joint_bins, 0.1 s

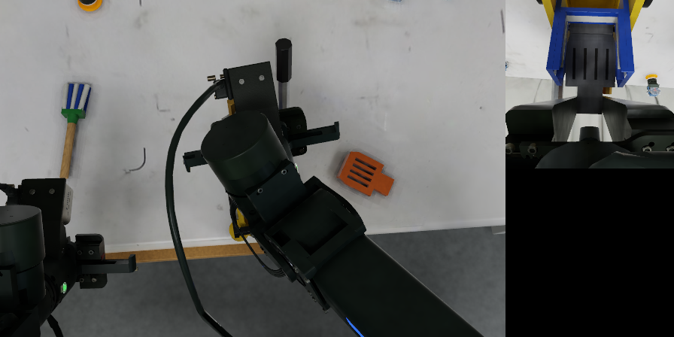R joints 38 118 82 -8 22 18, 470 27 184, 75 10 -65, -16 99 -3, 28. L joints -1 83 47 -30 -1 0, 320 244 150, 42 0 -91, 0 100 0, 26. Camera 261 33 759, 24 -1 -97, -2 -100 0

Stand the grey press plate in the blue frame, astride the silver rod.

127 132 139 115 126 130 0 128 128 128 128 128 128 81
